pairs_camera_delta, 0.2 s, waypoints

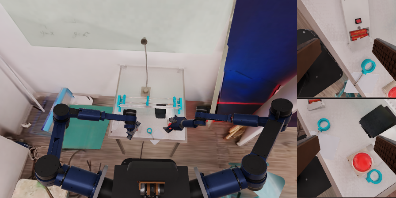R 131 178 1295, -48 13 87, 56 -72 42, 75. L -102 235 1324, 1 25 97, 53 -82 21, 74. Camera 1334, 1 -50 -87

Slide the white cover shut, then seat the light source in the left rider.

R: grip=+1 | L: position x=-18 y=+27 z=+9 rotation rx=-10.2 ry=-0.3 rz=-0.5 grip=+2
